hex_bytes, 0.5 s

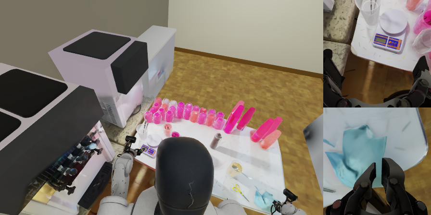R 813 1229 209, 27 89 37, 70 9 -71, 9. L -183 1014 537, 14 59 80, 98 1 -18, 121. Camera 1285, 1 73 68, 100 -1 0

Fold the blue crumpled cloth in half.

7E86697874E88B3664FFF800800800800800800000
